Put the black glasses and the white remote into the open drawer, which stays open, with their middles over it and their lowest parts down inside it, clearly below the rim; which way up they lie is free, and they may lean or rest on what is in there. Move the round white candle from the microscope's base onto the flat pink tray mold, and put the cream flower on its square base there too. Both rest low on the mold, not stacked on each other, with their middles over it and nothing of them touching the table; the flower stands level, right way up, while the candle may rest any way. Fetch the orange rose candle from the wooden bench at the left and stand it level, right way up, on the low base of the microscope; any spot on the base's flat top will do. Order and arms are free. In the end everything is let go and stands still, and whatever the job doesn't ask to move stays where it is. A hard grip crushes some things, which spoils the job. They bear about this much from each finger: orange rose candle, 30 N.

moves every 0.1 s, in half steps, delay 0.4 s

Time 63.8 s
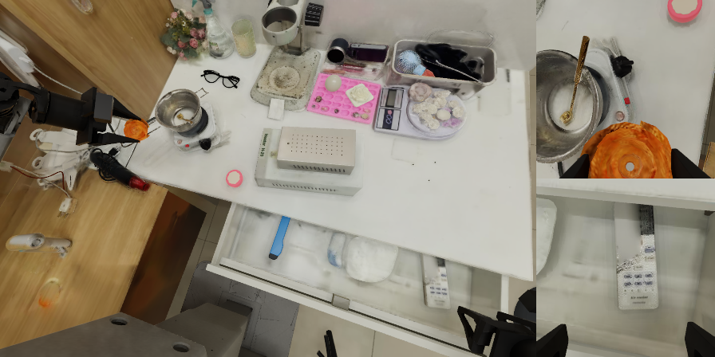C571 R588645224496590543598511486071e578508138 L415605316548586516493522403048e309603249

L586508586494514502500e593486589
L567504565496510501500e570488566
L563506557495510497500e567492554
L557508551492510494500
L559516548490508492500
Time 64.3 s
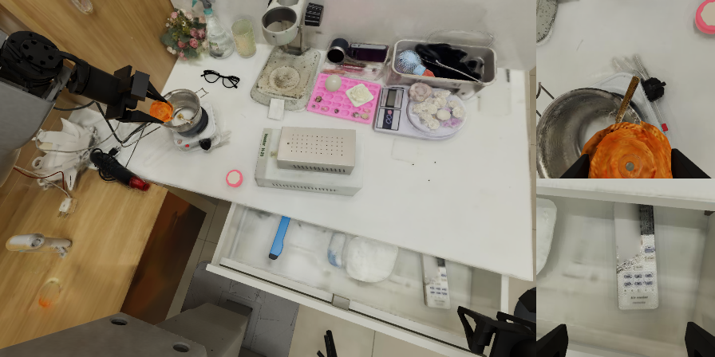C571 R588645224496590543598511486071e578508138 L425607327545588511484520403048e319601263

L541512530493506496500
L546516525490506494500e540494524
L550520530489508491500e547494527
L552524552491506490500
L542512532494504491500
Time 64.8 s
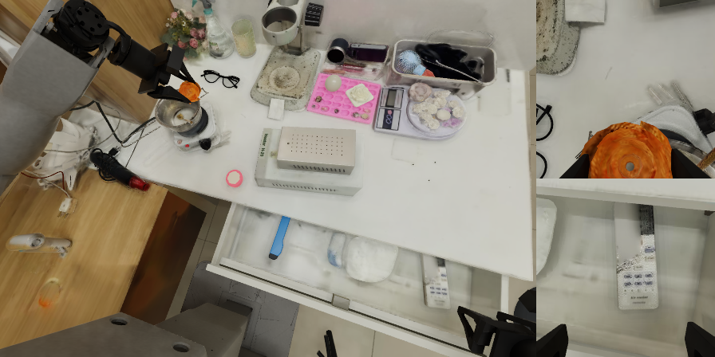C571 R588645224496590543598511486071e578508138 L440612343547588503477516404048e336600276

L546516525491504490500
L551526528489506489500
L553536544489504489500e562496522
L544522523491504490500e542492518
L540518524493504489500
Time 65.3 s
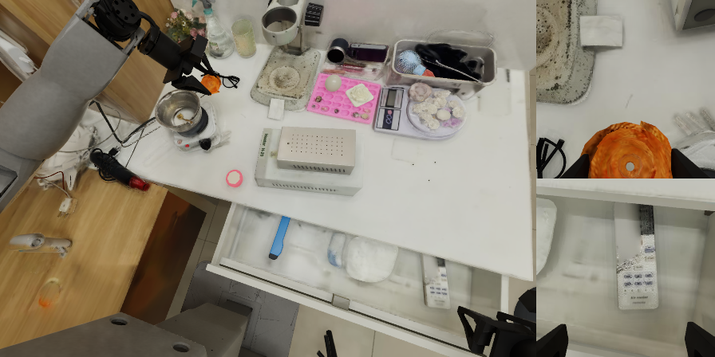C571 R588645224496590543598511486071e578508138 L450617351553585494472510404048e348600281

L545524535494502485500
L551536544492500486500
L543526519493502489500
L544526517495502489500
L547532527496502485500
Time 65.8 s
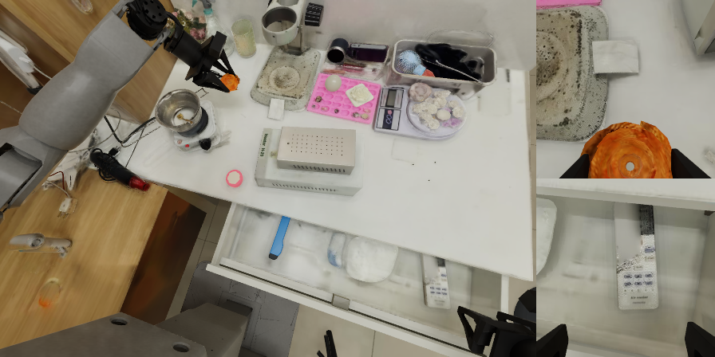C571 R588645224496590543598511486071e578508138 L459624359559579486469506405048e359600284

L543542536494500485500
L544538523494500487500
L542528516495500491500
L532518512498500492500
L526512512498500494500
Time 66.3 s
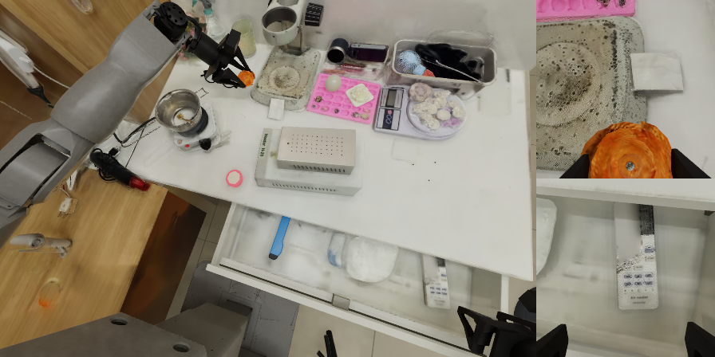C571 R588645224496590543598511486071e578508138 L467632367566573484469506405048e371600286

L519512509
L519510507498500494500
L516508504
L515510502
L513506503
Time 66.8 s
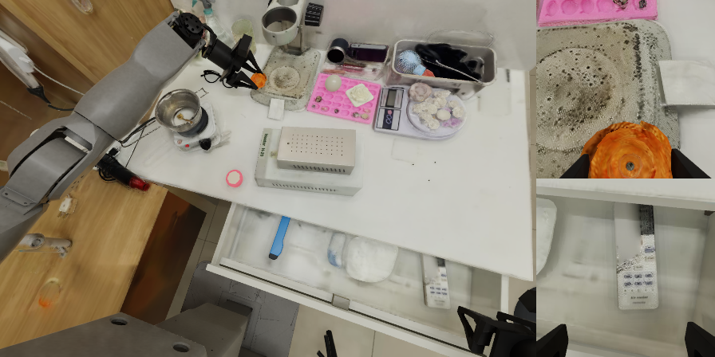C571 R588645224496590543598511486071e578508138 L475640372571568481470506405048e384598287

L513504501
L511504501
L511504501
L508504500
L508502498
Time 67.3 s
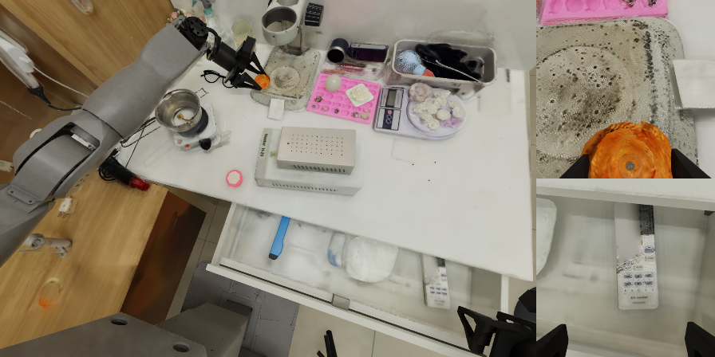C571 R588645224496590543598511486071e578508138 L477643373572566481470506405048e388597287

L506500498
L504498499
L504498499
L506498498
L506498498
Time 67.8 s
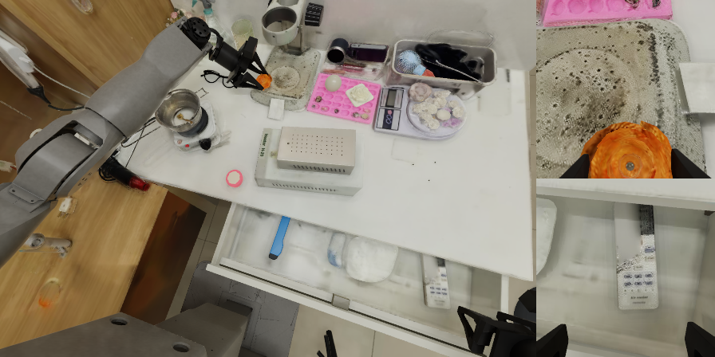C571 R588645224496590543598511486071e578508138 L478644374573566481470506405048e390596288

L503500497
hold
hold
hold
L498502501500498500524
L500502500500498500524
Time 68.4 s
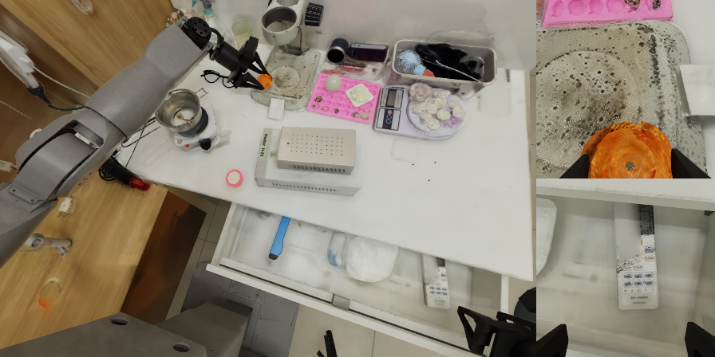C571 R588645224496590543598511486071e578508138 L479644374573566481470506405048e390596288

L500500500500500500515
hold
hold
hold
hold
hold
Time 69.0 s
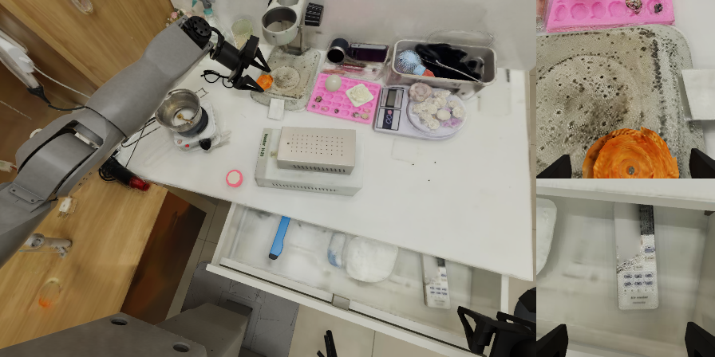C571 R588645224496590543598511486071e578508138 L479643374573566482470507405070e390596288

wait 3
L490486503
L481472505501500502500
L450456514504500515500
L420452526507500527500
L408462535511502534500
L415468540514502536500
L423480536514502538500
L429488528514502536500
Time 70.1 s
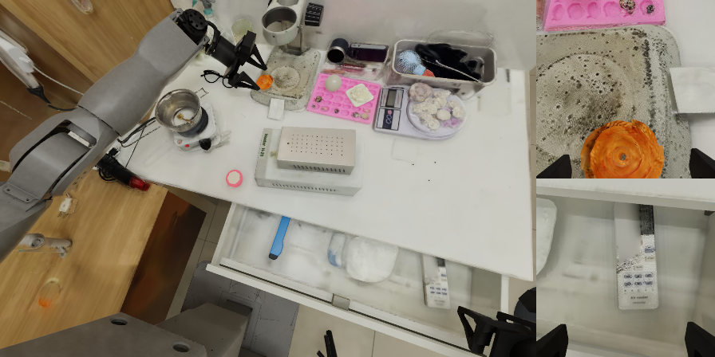C571 R588645224496590543598511486071e578508138 L475639374568570481469505405070e386595289

L429494528512502536500
L431494527512502536500
L431494529511500534500
L439492527510500528500
L452494521506502523500
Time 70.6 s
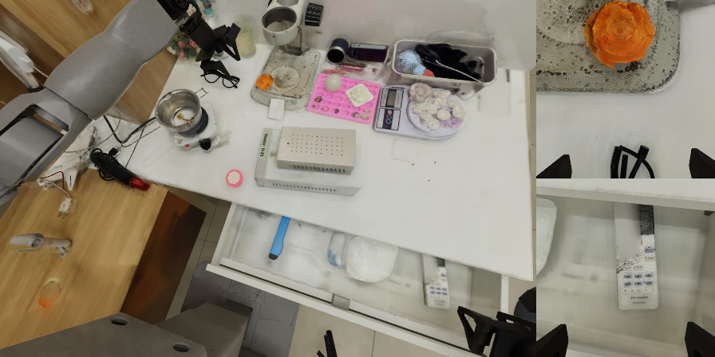C571 R588645224496590543598511486071e578508138 L455636380542590488465504406070e377587294

L475494513504500514500
L478496510505500509500
L477500508505500511500e489482507
L474502509504500514500e490480509
L477492515503500510500
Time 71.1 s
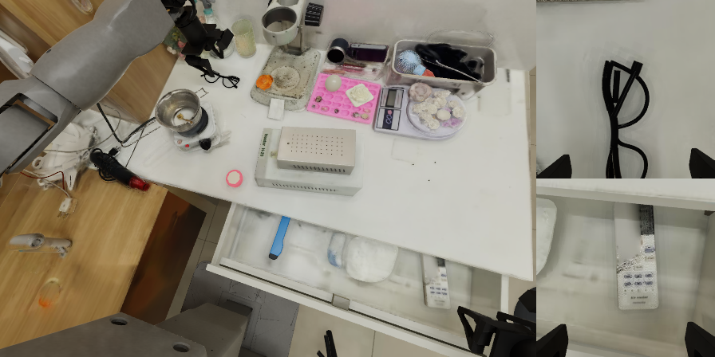C571 R588645224496590543598511486071e578508138 L442636385518598494463502407070e375582296

L483486515504500505500
L484492511504500507500
L483500507503500510500
L483500505502502508500
L491496505
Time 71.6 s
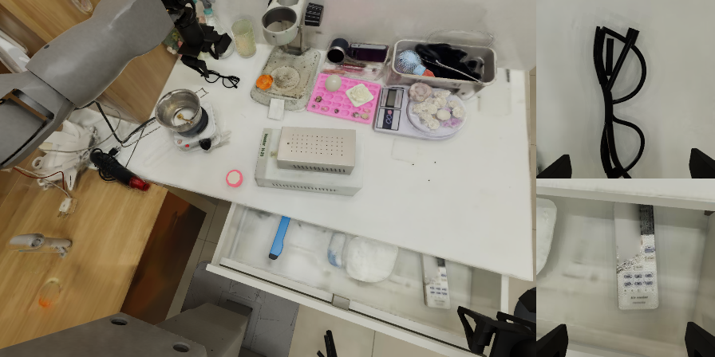C571 R588645224496590543598511486071e578508138 L437638386510599496462500407070e374580297

L495494505
L495494505e495488505
L495496504e495488504
L495492505
L495492505
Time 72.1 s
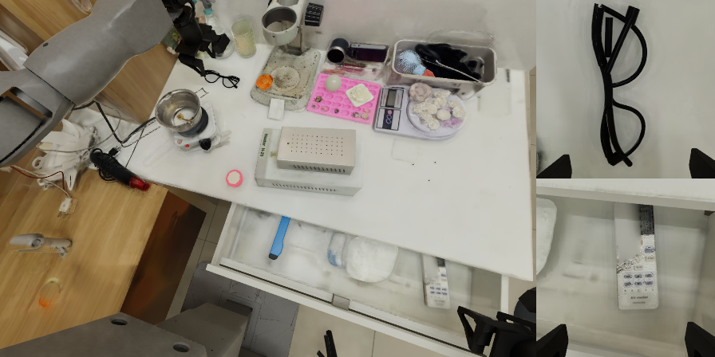C571 R588645224496590543598511486071e578508138 L435637388505600498462500408070e374578298

L497498503
hold
hold
hold
L497512505501498504500
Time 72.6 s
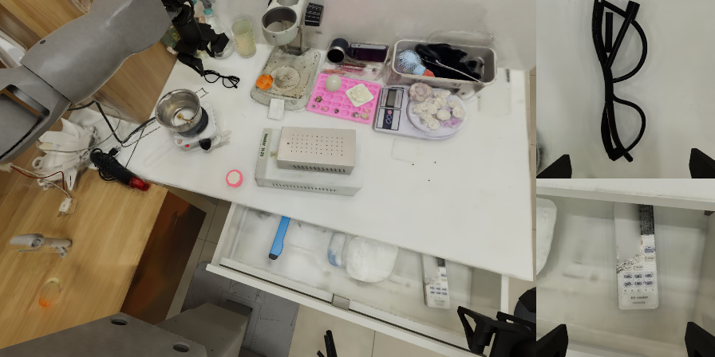C571 R588645224496590543598511486071e578508138 L434637388505600498462500408070e373577298

L492524508502498506500
L494542508
L502550501501500504500
L507542496
L506542490
L504536493
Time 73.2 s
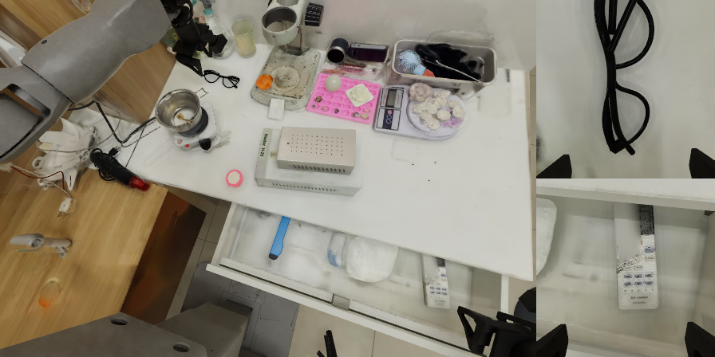C571 R588645224496590543598511486071e578508138 L431639390502600499463500407070e374577298

L503532495
L505528495
L507524494
L507522494
L505520495
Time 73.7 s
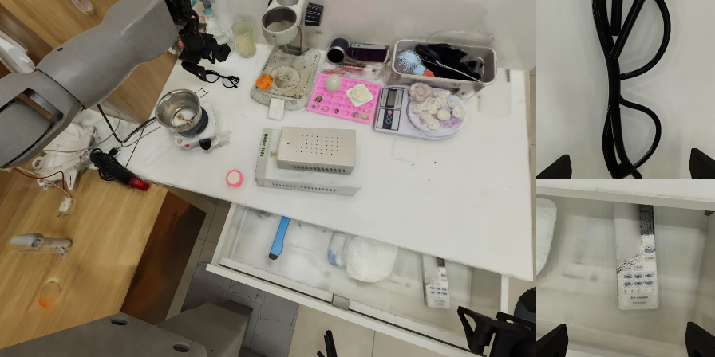C571 R588645224496590543598511486071e578508138 L431646391501600500464501407070e377579297

L505520495
L505520495
L504518493
L504512493
L505510495
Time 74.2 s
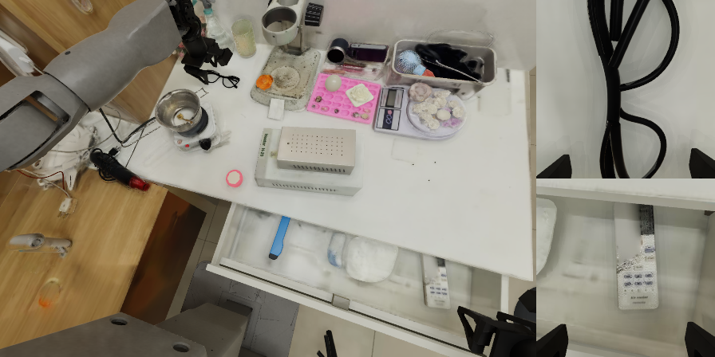C571 R588645224496590543598511486071e578508138 L432650391501600500464501407070e379581297

L503508495
L505506495
L503506497
L501506498
L503502497
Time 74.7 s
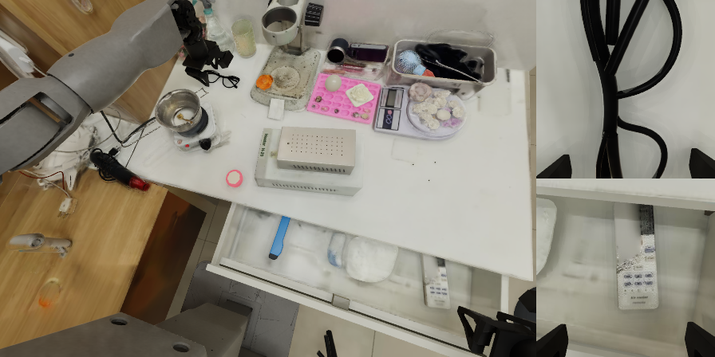C571 R588645224496590543598511486071e578508138 L432652391501600500464501407070e380581296

hold
hold
L498502501500500500495
L500502500500500500495
L500502500500500500490
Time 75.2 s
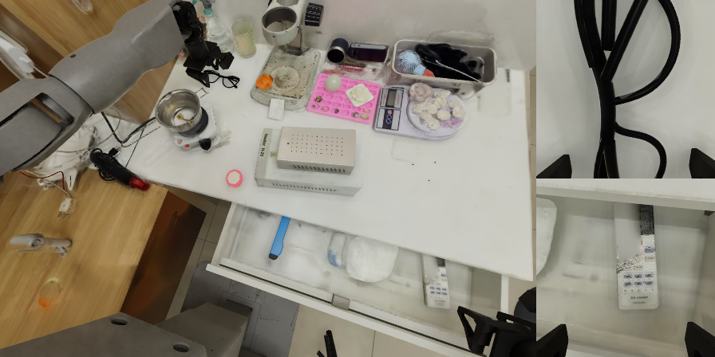C571 R588645224496590543598511486071e578508138 L432653391501600500463500407070e380581296

L501500502500500500490
L501500502500500500490
L502500501500500500490
L502500501502500499490
L500500500500500500490
L498502501500500500490
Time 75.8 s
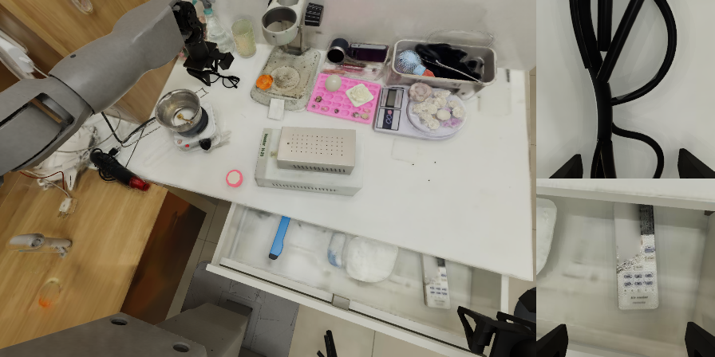C571 R588645224496590543598511486071e578508138 L432653390501600499463500407057e380581296

L498500501500500500490
L500500500500500500490
L500500500500500500490
L498500501500500500490
L500500500500500500490
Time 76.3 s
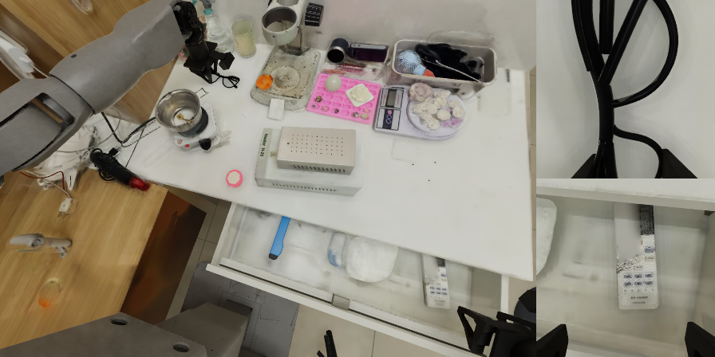C571 R588645224496590543598511486071e578508138 L432653390501600500463500407035e380581296

L500500500500500500495
L500500500500500500495
L500500500500500500495
L500500500500500500505
hold
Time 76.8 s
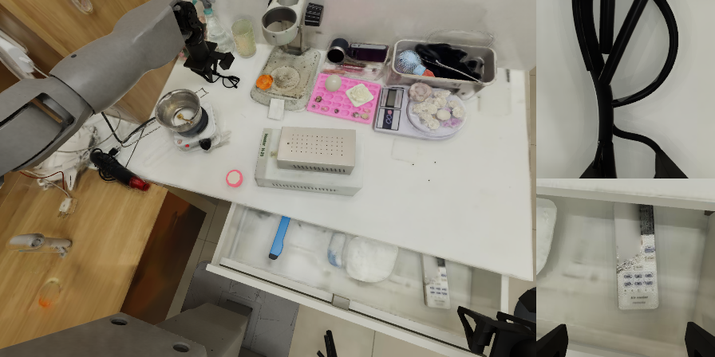C571 R588645224496590543598511486071e578508138 L432653390501600500463500407030e380581296

hold
L503492497
L506484492
L524466473499502498500
L534450458499504498500
L534448451499506498500
L532454452499506498500
L534458451499506496500
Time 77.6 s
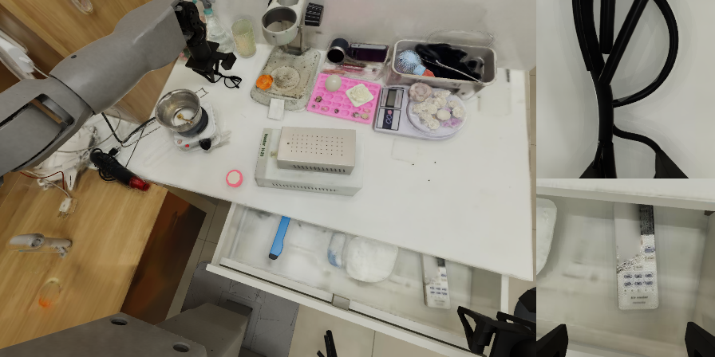C571 R588645224496590543598511486071e578508138 L435651389501600501462501407030e379582296

L522474467
L522474467499506498500
L528468459499506498500e478486504
L537462446499508498500e475482507
L524468466
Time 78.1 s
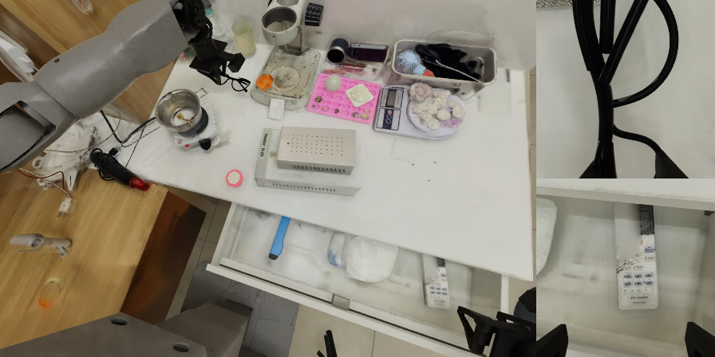C571 R588645224496590543598511486071e578508138 L445642377504600501457502410030e371582296

L523464469501506498500
L524462458501506496500
L530464442501508496500
L521474461501506496500e483484505
L513482457499506498500e476482504
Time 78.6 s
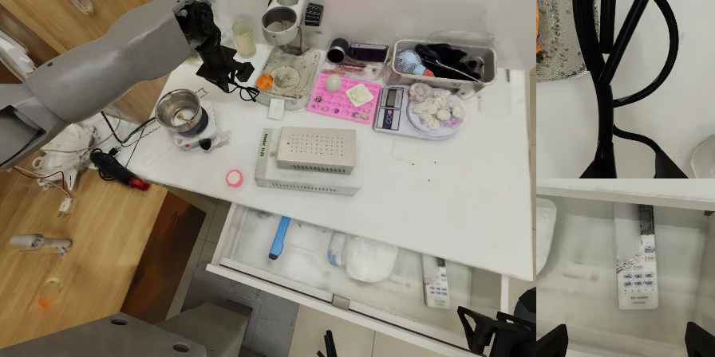C571 R588645224496590543598511486071e578508138 L452638367505600500452503412030e367581296

L507480448502506499500
L512468439503508497500
L511474458501506498500
L506482455501506498500
L503486443501506498500
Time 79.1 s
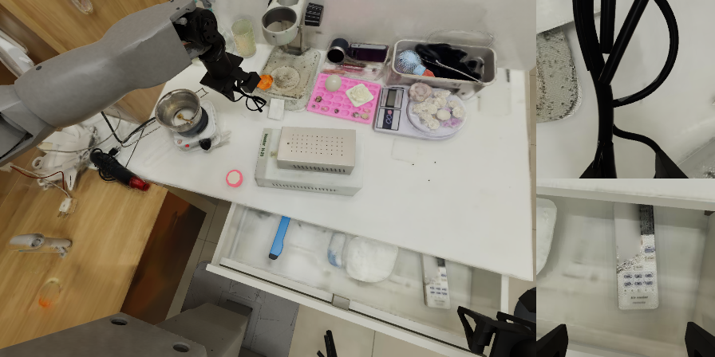C571 R588645224496590543598511486071e578508138 L459633354509600501448505415030e363580296

L505484428501510496500e466488497
L504488453499506498500e478484502
L498486455502506499500
L503478449505506496500
L504478431503510497500
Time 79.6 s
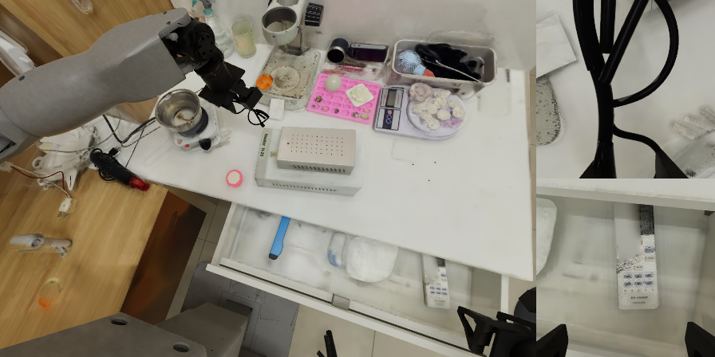C571 R588645224496590543598511486071e578508138 L463629340513599503442509419030e357579295

L502486454499506498500
L502492454501506498500
L501494444501506498500
L502492425501508498500
L501494450500506500500
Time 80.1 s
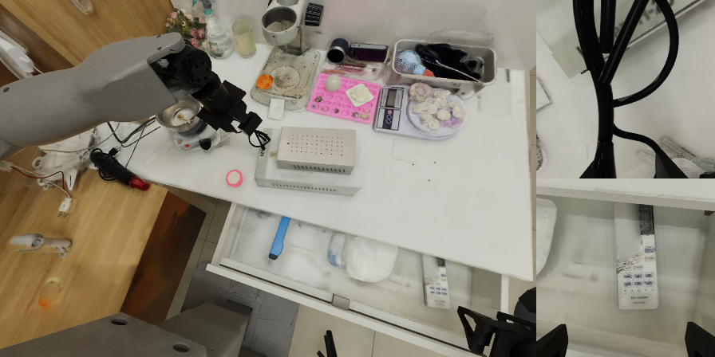C571 R588645224496590543598511486071e578508138 L465627326515599503437512423030e352579294

L501498452502506499500e492496500
L504498445502506499500
L507496426501510498500
L505492451501508498500
L508496454501506498500
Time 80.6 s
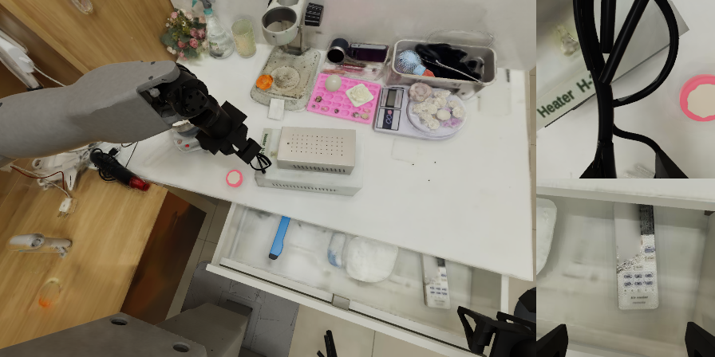C571 R588645224496590543598511486071e578508138 L467626312518598503434515427030e350581293

L510504445502506499500
L514508428502510499500
L510506445500508500500
L515508450501508498500e514528490
L521514449501506498500e519536486
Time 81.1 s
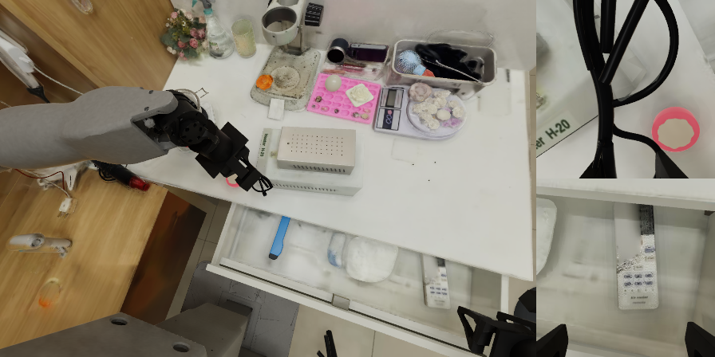C571 R588645224496590543598511486071e578508138 L468626300520598504430517430030e349581292

L525522431499508498500
L517518441498508501500
L520518453500506500500
L528524457502506499500
L532532450502508499500e536546480
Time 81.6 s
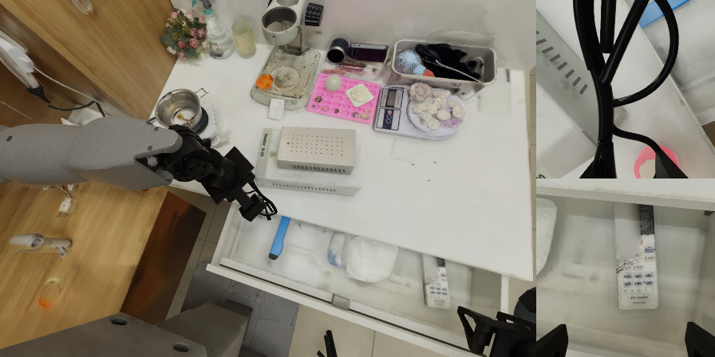C571 R588645224496590543598511486071e578508138 L472630286522597505426520435030e352587290

L523524456498506501500e527544478
L523534456496504501500
L529540463
L538544465502504501500
L526530466
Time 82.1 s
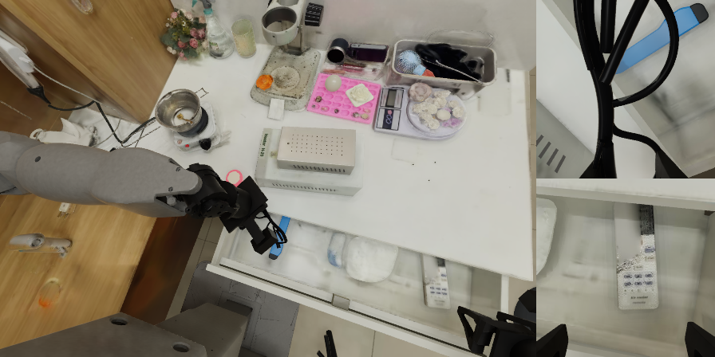C571 R588645224496590543598511486071e578508138 L477636275523597505423522440030e358593288

L527532470e531546469
L536538480e535554459
L542558472501500502500
L527544462497504505500
L530534473e532538466
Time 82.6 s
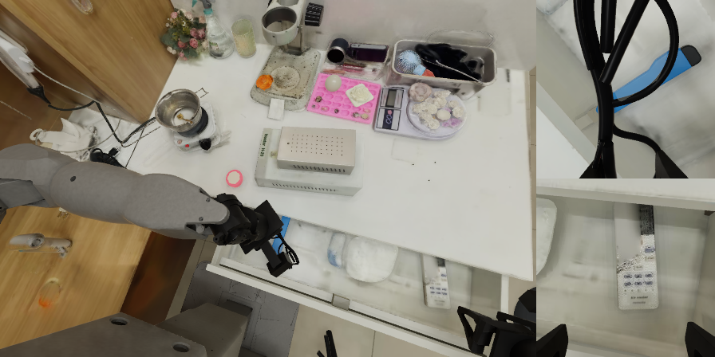C571 R588645224496590543598511486071e578508138 L484647264523597503421520443030e366602284

L539536489e534544458
L541556485502498501500
L523546469
L527540476
L535542491e532540452
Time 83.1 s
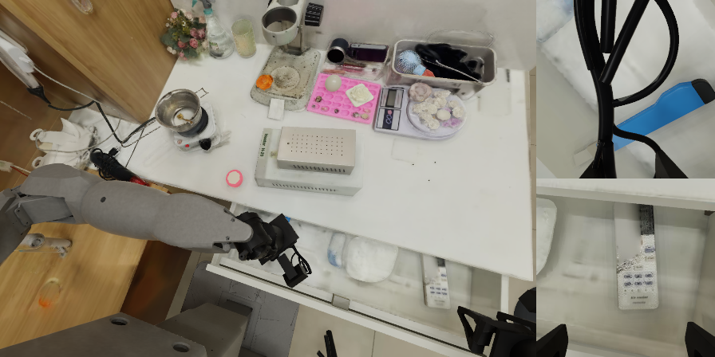C571 R588645224496590543598511486071e578508138 L492657261522597505421521443030e374612276

L534548497503498503500e533542447
L525550479
L517544472495502505500
L516528491
L513520501e511522466
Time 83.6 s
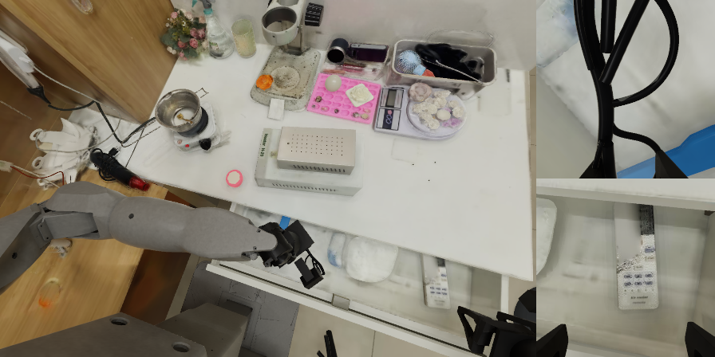C571 R588645224496590543598511486071e578508138 L500669258522597507421522443030e381619268

L511516501e508524462
L506520492
L501520487
L503512497501498502500
L503506503e506514478
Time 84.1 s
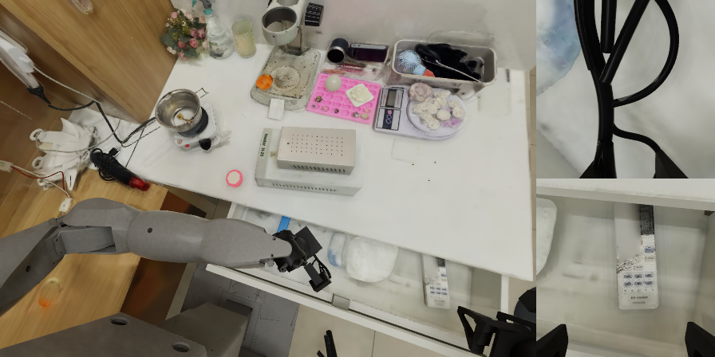C571 R588645224496590543598511486071e578508138 L505678256520598506420520443030e385625260

L503506503e505516474
L501508496
L499510496
L500504500
Le503506487
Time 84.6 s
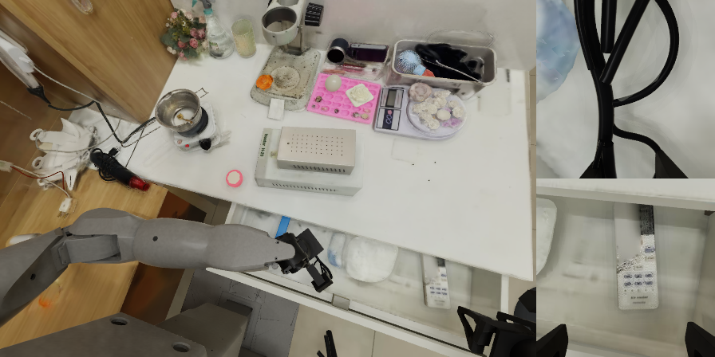C571 R588645224496590543598511486071e578508138 L506682255520598507421520442030e386629255

Le503506487
hold
hold
L499498504
L501498504
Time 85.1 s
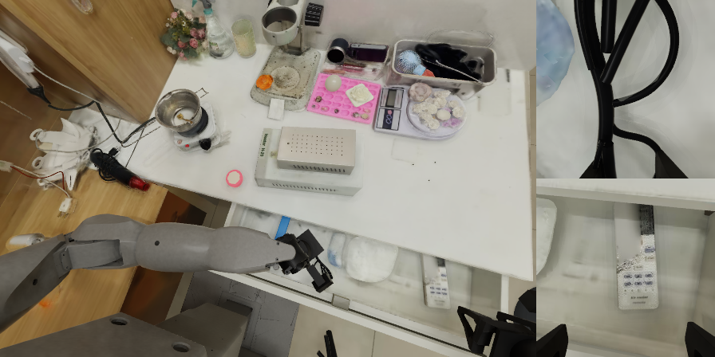C571 R588645224496590543598511486071e578508138 L506684254520598506421520443030e386630251

hold
hold
hold
hold
hold
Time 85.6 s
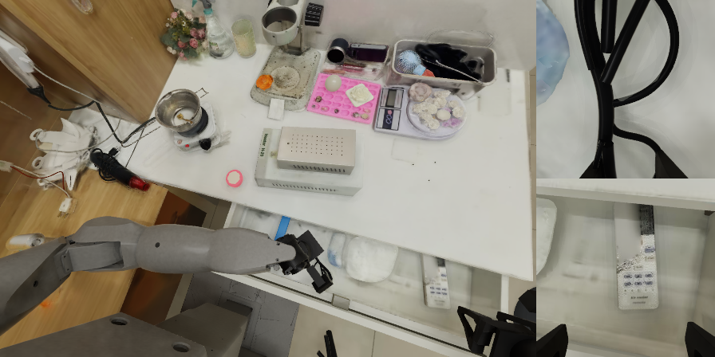C571 R588645224496590543598511486071e578508138 L505684253519598506421519442030e387631250

hold
L498500501500500500525
L500500500500500500525
L500500500500500500517
hold
hold
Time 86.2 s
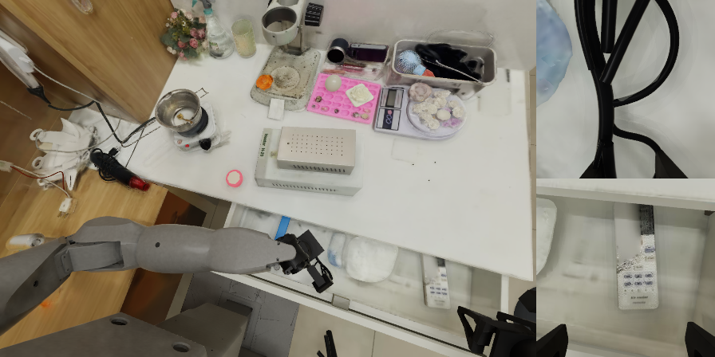C571 R588645224496590543598511486071e578508138 L506684254519598506421519442034e387631250

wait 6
L500486500
L500470500
L501436502
L502408506
L502390508503502495500e505480532
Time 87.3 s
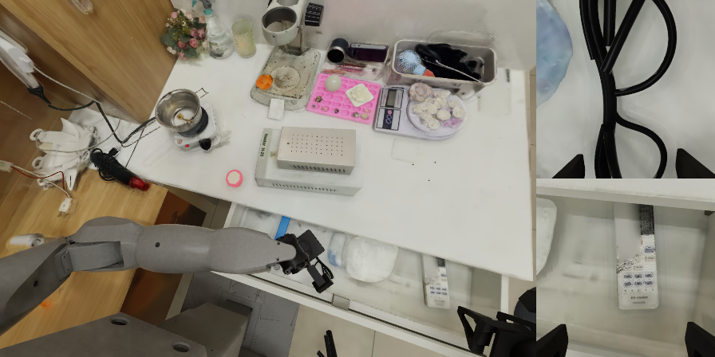C571 R588645224496590543598511486071e578508138 L505684254519598505420518442054e387631251

L501388510e505478534
L497404505501502498500
L496416501
L499450504
L502480506
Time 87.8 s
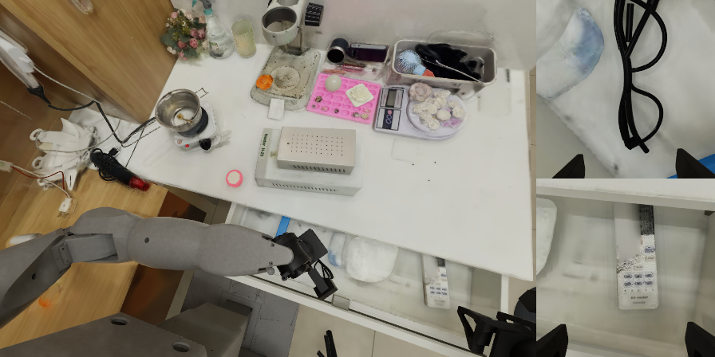C571 R588645224496590543598511486071e578508138 L506665253520598505420519443054e388628256

L501500504
hold
hold
hold
hold
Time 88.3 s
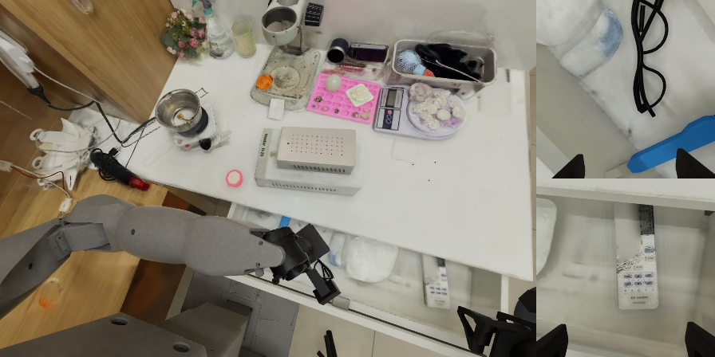C571 R588645224496590543598511486071e578508138 L505650253521598505420520444054e390623262

hold
hold
hold
hold
hold
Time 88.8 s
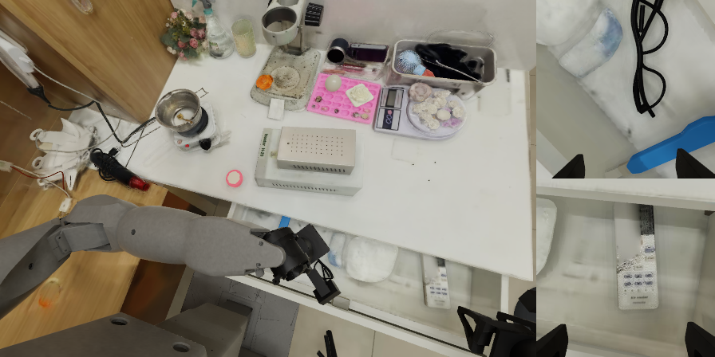C571 R588645224496590543598511486071e578508138 L505651253521598505420520444054e390623262

hold
hold
hold
hold
hold
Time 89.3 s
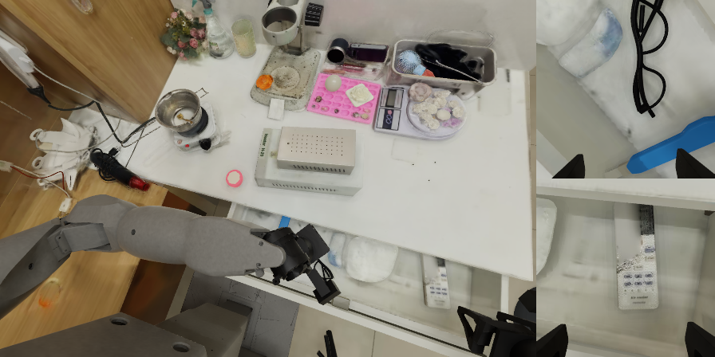C571 R588645224496590543598511486071e578508138 L505651253521598505420520444054e390623262

hold
